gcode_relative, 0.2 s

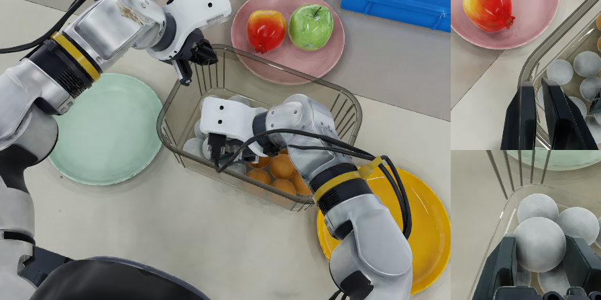R 307 59 42, -16 65 -74, 97 24 1, 33. L 414 97 122, 39 -46 -80, -75 -66 1, 7. Camera 68 -43 695, 35 12 -93, 33 -94 0

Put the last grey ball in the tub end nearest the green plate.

T1 G91 G1 X0.0 Y0.0 Z0.0 A0.0 B0.0 C0.0 S24.8
T2 G91 G1 X0.0 Y0.0 Z0.0 A0.0 B0.0 C0.0 S0.0
